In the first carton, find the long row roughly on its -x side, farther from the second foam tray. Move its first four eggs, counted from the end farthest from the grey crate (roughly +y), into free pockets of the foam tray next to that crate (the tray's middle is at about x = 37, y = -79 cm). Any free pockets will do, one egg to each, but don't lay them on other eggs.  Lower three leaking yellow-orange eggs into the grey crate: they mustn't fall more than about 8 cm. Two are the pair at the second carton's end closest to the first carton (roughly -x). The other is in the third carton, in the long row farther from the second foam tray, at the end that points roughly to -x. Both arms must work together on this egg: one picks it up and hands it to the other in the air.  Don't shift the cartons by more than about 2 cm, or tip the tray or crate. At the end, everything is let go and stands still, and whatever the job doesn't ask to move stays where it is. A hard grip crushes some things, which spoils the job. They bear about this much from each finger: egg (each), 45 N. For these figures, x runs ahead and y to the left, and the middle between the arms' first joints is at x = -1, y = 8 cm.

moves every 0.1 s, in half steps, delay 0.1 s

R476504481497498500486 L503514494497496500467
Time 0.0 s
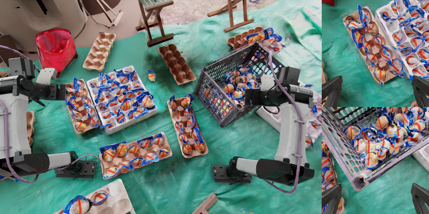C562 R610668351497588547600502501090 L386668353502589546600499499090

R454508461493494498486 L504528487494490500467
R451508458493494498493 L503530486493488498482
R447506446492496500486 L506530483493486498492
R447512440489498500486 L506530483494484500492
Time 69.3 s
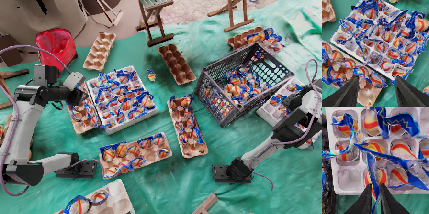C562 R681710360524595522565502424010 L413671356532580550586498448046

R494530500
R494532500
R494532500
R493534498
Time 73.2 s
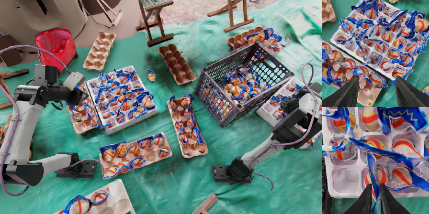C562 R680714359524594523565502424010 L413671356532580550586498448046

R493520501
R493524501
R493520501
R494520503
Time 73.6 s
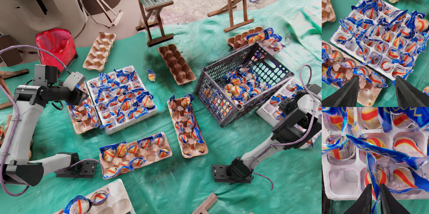C562 R680716359524594523565502424010 L413671356532580550586498448046

R494524503
R493528501
R492528500
R492530500
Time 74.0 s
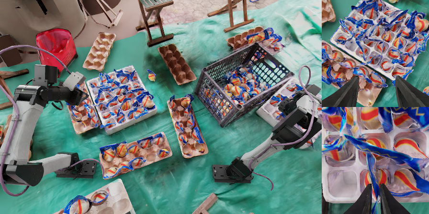C562 R680718359525594524565502424010 L413671356532580550586498448046

R493532501
R493534501
R493532501
R492530500
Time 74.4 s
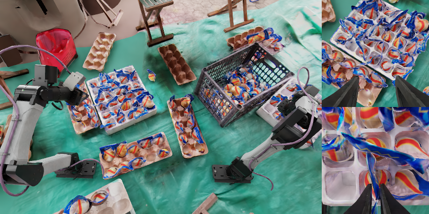C562 R680720359526594524565502424010 L413671356532580550586498448046

R492526500
R492526500
R490524498
R490524498496500504500
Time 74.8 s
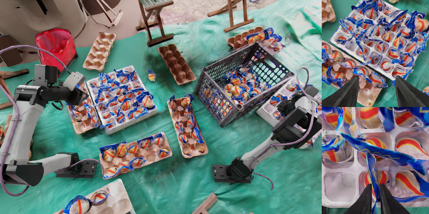C562 R681720359526593525565502424010 L413671356532580550586498448046

R490524498496500504500
R494518500
R497516500
R499512499
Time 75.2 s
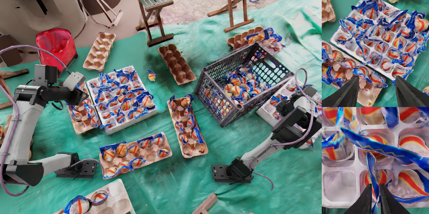C562 R679722359525594524565502424010 L413671356532580550586498448046

R499508499
R499508499
R499508499
R499508499
R499508499
R499508499
R503496503501500499508
R507482510504498496508
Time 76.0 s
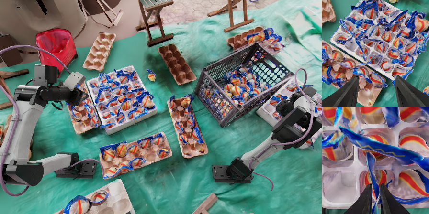C562 R679722359525594524565502424011 L413671356532580550586498448046

R506482509504498496514
R506474509506498494508
R506472509506498494500
R504472507506498494500
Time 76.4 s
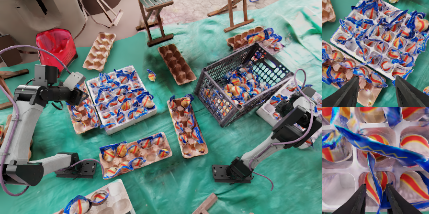C562 R680723360525594523565501424025 L413671356532580550586498448046

R504472507506498494500
R504472507506498494500
R500438503504498496500
R496402501504496496500
R482364496504492496500
R463344488504486496500
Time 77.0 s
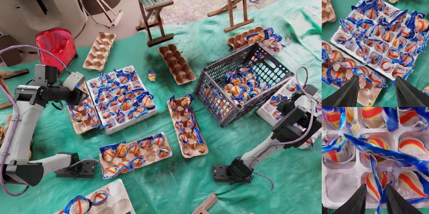C562 R680721360525594523565502424025 L413671356532580550586498448046

R434352475501476499500
R413368465499468504500
R392394455496460507507
R380410452496454507507
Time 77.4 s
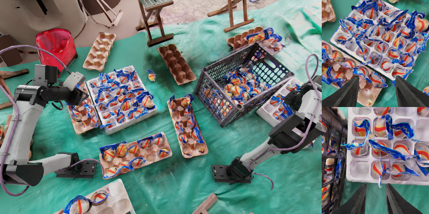C562 R674696359527592529572500431026 L413671356532580550586498448046

R380430455497454506507
R386448457497456506500
R395468458494460508500
R399480459494460508500
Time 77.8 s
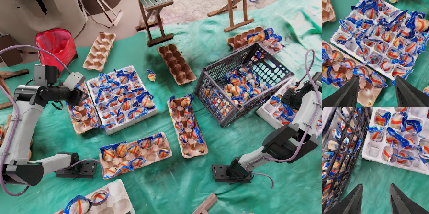C562 R659683354522591534585500447034 L413671356532580550586498448046

R397484460494460508500
R396482459496460507500
R396480462497460506507
R396484459498460507507
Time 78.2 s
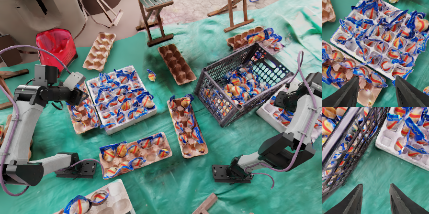C562 R646680350515592536593499463036 L413671356532580550586498448046

R399488459498460507500
R399490459498460507500
R397490460497458506500
R399490462497460506500
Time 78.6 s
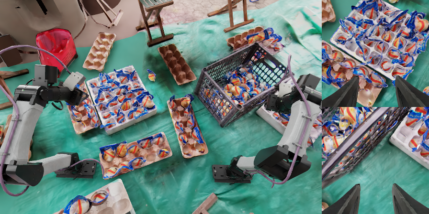C562 R632677346508592538598499482041 L413671356532580550586498448046

R399492462497460506506
R400494460496460507506
R406498461496462507500
R406500461496462507500
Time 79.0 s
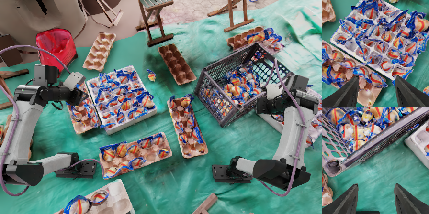C562 R618674342501592539600498503046 L413671356532580550586498448046

R403502460496460507500
R411502463496464507500
R411502466496462507500
R410506468496462507500
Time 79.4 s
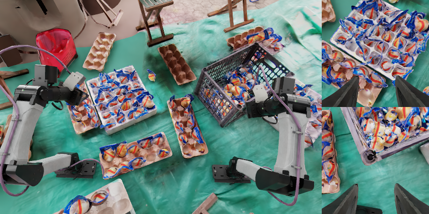C562 R604673339492592539597498523046 L413671356532580550586498448046

R420508469496466507500
R421512471497466506500
R418512473498466507500
R430512479498472507500
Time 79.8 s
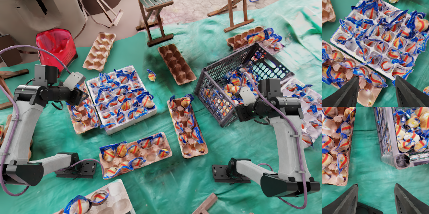C562 R592674337485592536591499541046 L413671356532580550586498448046

R430514482500472506500
R427516482500470506500
R431516483501470504500
R432518482501472504500
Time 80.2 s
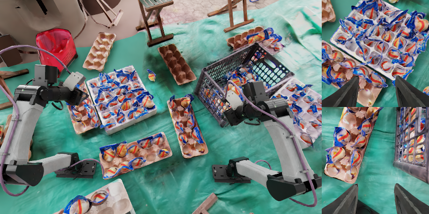C562 R578677334476592530579500561046 L413671356532580550586498448046

R430520479503472506500
R431520478501472504500
R430520476501472504500
R428520478501472504500
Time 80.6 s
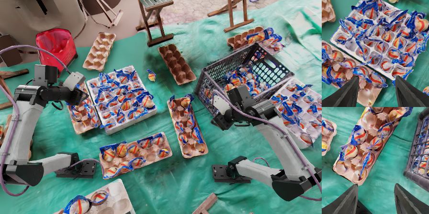C562 R566680331471592525567501575046 L413671356532580550586498448046

R428522478501472504500
R428526478500472503500
R425528478500472503500
R425528478500472503500
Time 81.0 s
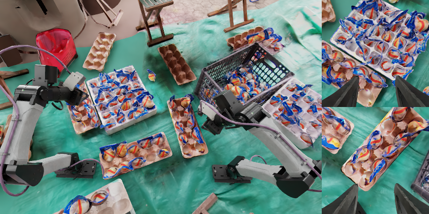C562 R554683326466592520551500586046 L413671356532580550586498448046

R424528476499472501500
R424528476500470503500
R425528475500470503500
R424528473500470503500
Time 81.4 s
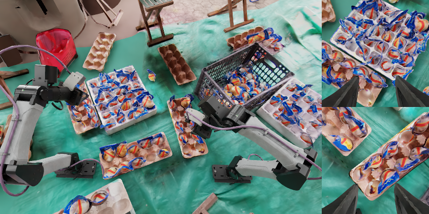C562 R542688322463592514536501593046 L413671356532580550586498448046

R421528471500466503500
R421528471499466501500
R418526471499464504500
R417520469499462504500
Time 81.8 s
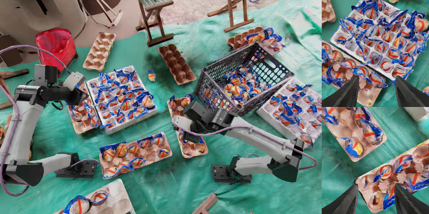C562 R530694317463593507520500598046 L413671356532580550586498448046

R414512469500462508500
R410508468498462510500
R410510465498462510500
R410512465497462508500
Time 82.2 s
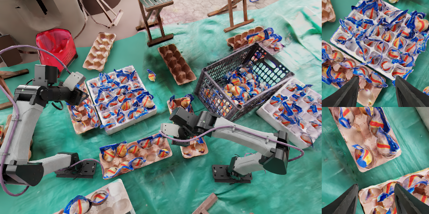C562 R520698313463593501504501600046 L413671356532580550586498448046

R410512462497460508500
R411512463497460508500
R414512461498460507500
R416516459497458506500
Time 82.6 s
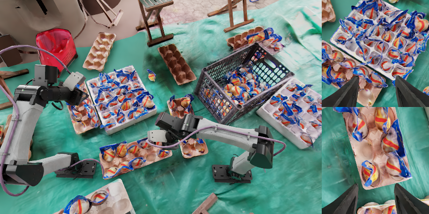C562 R504703308463593493483501599046 L413671356532580550586498448046

R416516459496458504500
R423516461496460504500
R445510470496470504500
R459508470494474503500
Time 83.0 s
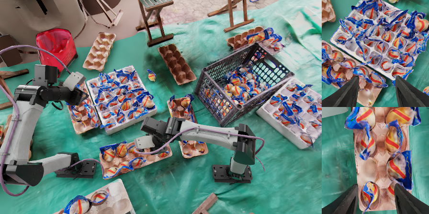C562 R491707303465593487465500594046 L413671356532580550586498448046

R465506473494478503500
R464506474493478501500
R471510473493480498500
R478510477493482498500
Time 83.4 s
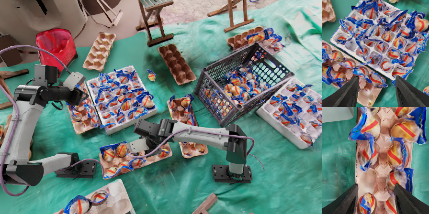C562 R485708301464592485457499590046 L413671356532580550586498448046

R485508479493484498500
R488506479492486497500
R488506479492486497500
R489506477492486497500
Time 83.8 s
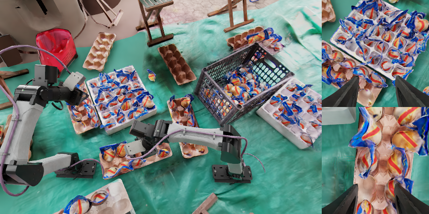C562 R480709300465592482452498587046 L413671356532580550586498448046

R493508479493488496500
R496506482493490496500
R502504484493492496500
R504502487492494497500
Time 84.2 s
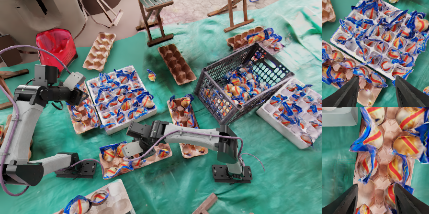C562 R478710298465592481448498586046 L413671356532580550586498448046

R504502487492496497500
R504502487492496497500
R506502489492496497500
R504502490494496497500
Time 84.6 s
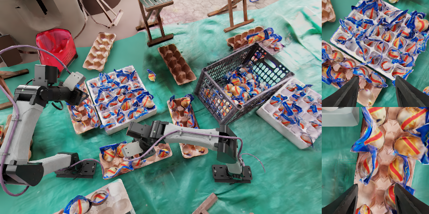C562 R478710298466592481448499585046 L413671356532580550586498448046

R503502494
hold
hold
hold
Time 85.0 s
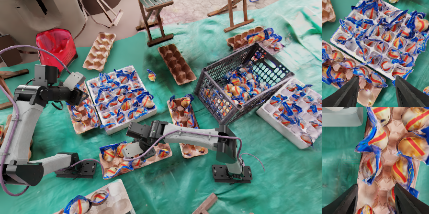C562 R479710297467592478446501584046 L413671356532580550586498448046

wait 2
R492516497494508497495
R483532494489516494495
R479550490486518491489
R479554487487518493490
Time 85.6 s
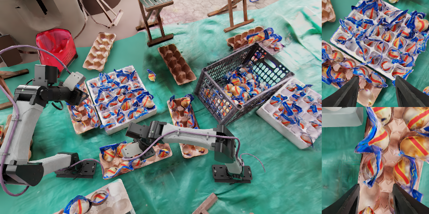C562 R478713296469592476449505586040 L413671356532580550586498448046

R478542486490516498494
R479526487493512501500
R486524488494508503500
R492530491494506500500
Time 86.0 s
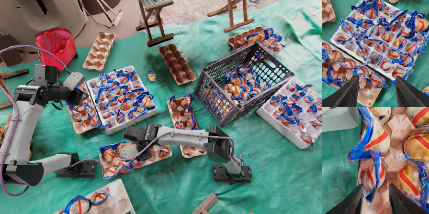C562 R476719295469592474454510588033 L413671356532580550586498448046

R494534491496504499500
R497534491
R499534490
R500532489
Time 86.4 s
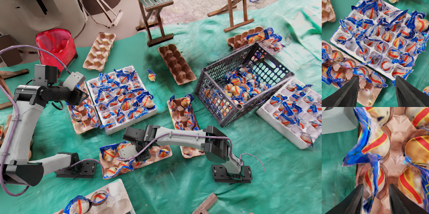C562 R474722295469591473455511588033 L413671356532580550586498448046

R499528490
R502524490499504499495
R503518492499504499495
R504516493499504499489
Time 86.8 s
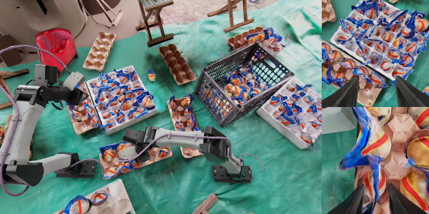C562 R474724294469591473455511588030 L413671356532580550586498448046

R503512494499504499489
R504512496499502499489
R504508496500502497490
R503504497500502500492
